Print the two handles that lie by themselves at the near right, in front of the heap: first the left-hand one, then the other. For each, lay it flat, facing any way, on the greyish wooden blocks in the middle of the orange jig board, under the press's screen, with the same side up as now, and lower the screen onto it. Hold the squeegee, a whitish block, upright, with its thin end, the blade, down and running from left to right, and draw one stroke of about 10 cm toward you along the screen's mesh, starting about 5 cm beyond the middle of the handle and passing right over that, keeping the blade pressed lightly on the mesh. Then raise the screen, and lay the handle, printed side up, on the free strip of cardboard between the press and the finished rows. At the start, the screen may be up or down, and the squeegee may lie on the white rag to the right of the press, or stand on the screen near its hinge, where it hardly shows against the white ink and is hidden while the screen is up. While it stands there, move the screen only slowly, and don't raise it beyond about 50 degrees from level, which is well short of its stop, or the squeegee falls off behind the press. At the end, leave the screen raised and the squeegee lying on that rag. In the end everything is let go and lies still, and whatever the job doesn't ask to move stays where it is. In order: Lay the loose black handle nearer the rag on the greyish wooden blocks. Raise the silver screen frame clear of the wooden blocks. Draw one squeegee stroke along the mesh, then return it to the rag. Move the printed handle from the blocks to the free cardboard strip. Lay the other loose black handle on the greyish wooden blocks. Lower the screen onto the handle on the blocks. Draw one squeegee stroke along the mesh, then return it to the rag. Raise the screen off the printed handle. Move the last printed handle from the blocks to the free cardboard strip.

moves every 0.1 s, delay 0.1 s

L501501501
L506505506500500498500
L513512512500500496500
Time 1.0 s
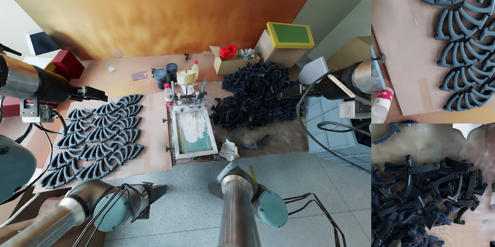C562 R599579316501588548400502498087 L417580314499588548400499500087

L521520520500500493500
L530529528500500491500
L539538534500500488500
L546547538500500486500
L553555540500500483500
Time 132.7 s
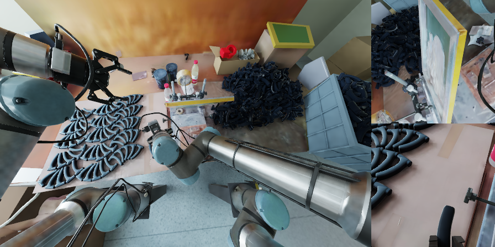C562 R461644307471581551587500549018 L454571320567569528478555419087

R444572531
R448574528
R455570523
R466557516
R478539510
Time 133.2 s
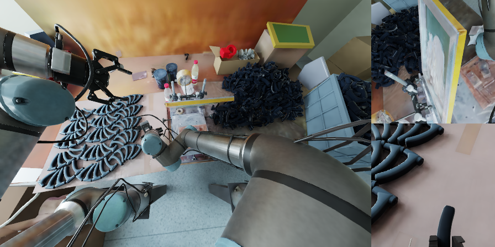C562 R445665316471581551587500549018 L454571320567569528478555419087

R487523505
R493512502
R496506500
R498503500
R499502499
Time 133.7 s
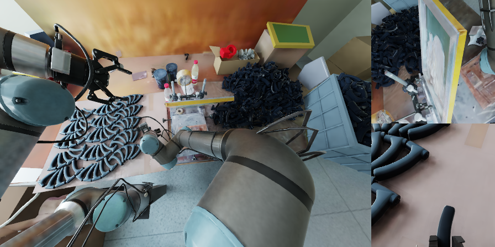C562 R441673318471581551587500549018 L454571320567569528478555419087

hold
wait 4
R500505500
R500510500
R500515500
R501518500
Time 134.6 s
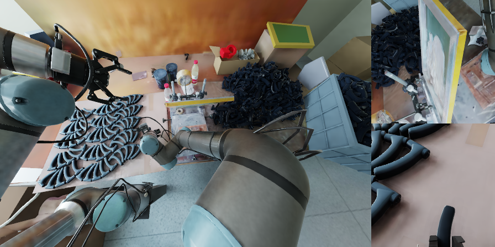C562 R440674318471581552587500549018 L454571320567569528478555419087

R501519500
R501520500
R500516500499500500523
R500511500499500500523
R500507500500500500523
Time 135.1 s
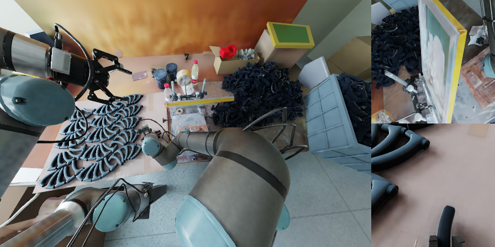C562 R440679318471581551587500549018 L454571320567569528478555419087

R500503501500500500523
R500501501500500500516
hold
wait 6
R501477498
R502455496
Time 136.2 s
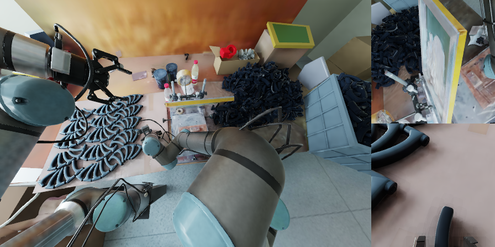C562 R441680318471581551587500549041 L454571320567569528478555419087

R511441482500500500512
R519434468500500500512
R528435455500500500523
R533437446500500500523
R537439441500501500524
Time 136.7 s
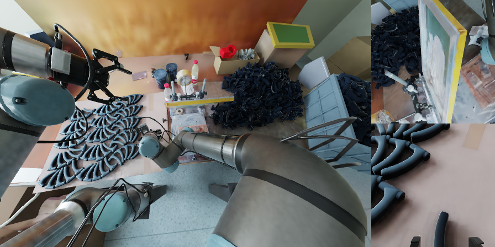C562 R444664312471581551587500549052 L454571320567569528478555419087

R529455454500501500523
R530456452500501500513
R531455451500500500523
R533451446500500500513
R527461457500500500511
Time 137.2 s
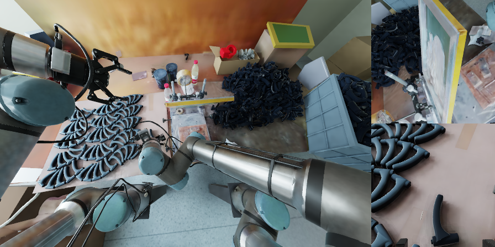C562 R453649297472581551587500549076 L454571320567569528478555419087

R519473469500500500511
R512485482
R506493490
R503497496
hold
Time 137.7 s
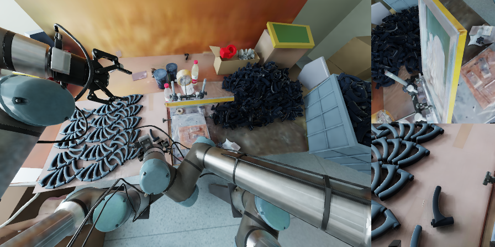C562 R459640287472581551587500549087 L454571320567569528478555419087

R499502502
R498503503
R498503504
R498503503
R498502503
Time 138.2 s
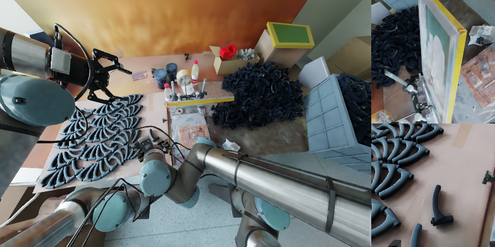C562 R459640287472581551587500549087 L454571320567569528478555419087

R498500502
hold
hold
hold
hold
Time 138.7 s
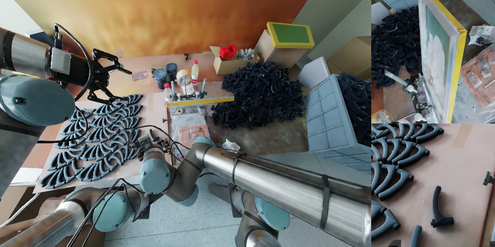C562 R459640288472581551587500549087 L454571320567569528478555419087

hold
hold
hold
hold
hold
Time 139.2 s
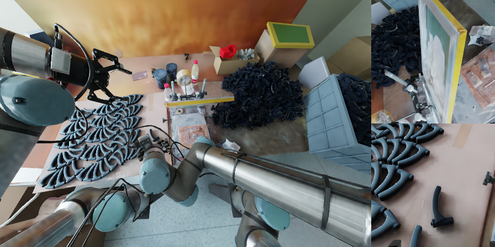C562 R459640288472581551587500549087 L454571320567569528478555419087

hold
hold
hold
hold
hold
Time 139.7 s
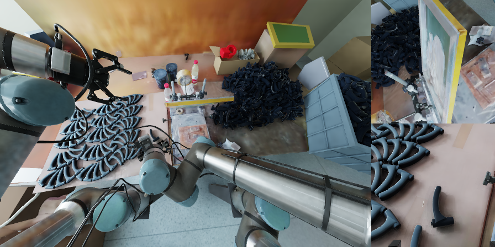C562 R459640288472581551587500549087 L454571320567569528478555419087

done
